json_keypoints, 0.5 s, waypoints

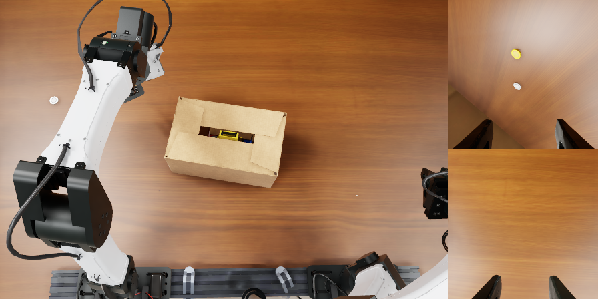R 199 -374 191, 77 2 -64, 2 -100 -1, 35. L 414 275 167, 30 46 -83, -79 -37 -49, 46. Camera 29 37 896, 30 -1 -95, -1 -100 0
{"right": {"points": [106.7, -375.9, 268.1, 198.1, -345.9, 191.3, 199.0, -401.3, 190.6]}, "left": {"points": [377.2, 219.2, 266.8, 387.5, 262.6, 150.6, 439.6, 287.4, 183.4]}}

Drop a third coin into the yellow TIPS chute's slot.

{"right": {"points": [106.7, -376.0, 268.2, 198.1, -345.9, 191.3, 198.9, -401.6, 190.6]}, "left": {"points": [482.5, 318.6, 227.5, 448.8, 371.3, 119.8, 515.5, 372.5, 120.2]}}
